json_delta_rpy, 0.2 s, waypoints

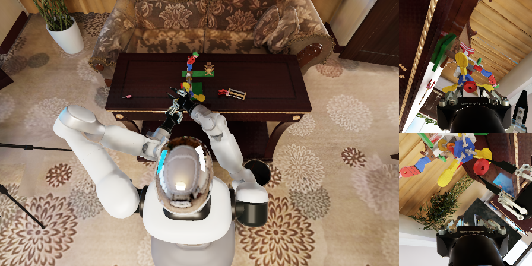R 535 125 224, 68 72 -11, -59 46 -66, 26. L 545 68 125, 90 -42 9, 14 50 85, 33. Camera -162 -37 1054, 49 1 -87, 3 -100 1

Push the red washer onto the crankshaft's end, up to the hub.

{"right": {"position": {"x": 0.1, "y": -0.2, "z": -0.1}, "grip": 0.26}, "left": {"position": {"x": 1.8, "y": -11.6, "z": -2.7}, "rotation": {"roll": 1.5, "pitch": -4.0, "yaw": 1.0}, "grip": 0.00}}
